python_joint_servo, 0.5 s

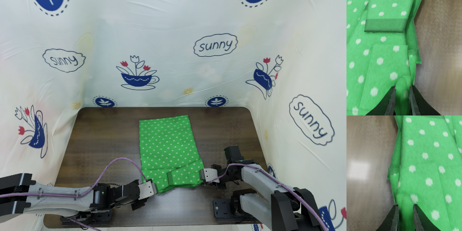R joints 7 64 14 -35 -43 -87, 110 -179 36, -2 69 -72, 99 9 6, 13. L joints -81 64 9 9 -9 -4, 68 56 42, 26 -66 -71, -95 -31 -6, 12. Camera -97 -17 880, 55 -3 -83, -2 -100 3
right.servo_j([0.129, 1.112, 0.247, -0.610, -0.758, -1.522])
right.gripper.move(0.013)
left.servo_j([-1.410, 1.116, 0.165, 0.151, -0.157, -0.066])
left.gripper.move(0.012)

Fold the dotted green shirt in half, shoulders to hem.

right.servo_j([0.220, 1.159, 0.577, -1.168, -0.791, -1.356])
right.gripper.move(0.000)
left.servo_j([-1.041, 0.867, 0.388, -0.417, 0.463, 0.044])
left.gripper.move(0.000)
